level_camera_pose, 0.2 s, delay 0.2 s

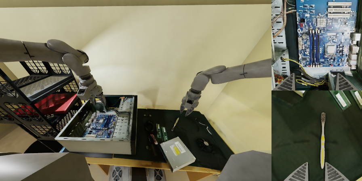R 413 519 437, 5 100 6, -74 0 67, 25. L -273 403 432, 1 98 18, -100 0 4, 69. Base. Camera 676, 0 55 84, 100 0 0
R603630359505600506426500567025 L432601358501598518400500504069 B500500500

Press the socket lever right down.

done
